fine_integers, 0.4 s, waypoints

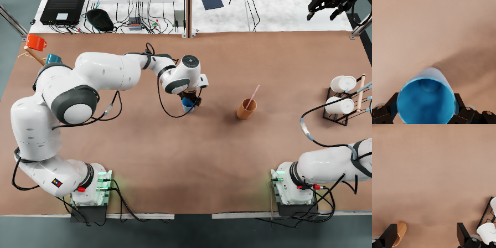R 575 -529 470, 8 0 -100, -2 -100 0, 89. L 398 6 86, 0 1 -100, -54 -84 -1, 79. Camera -94 15 1038, 36 1 -93, -1 -100 -1
57528,-52876,47044,-31357,255,-1249,8867,39786,649,8634,-30087,8807,47,7911

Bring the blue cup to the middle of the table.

57075,-52204,46311,-31339,162,-1137,8935,39807,618,8629,-30090,8807,43,8938
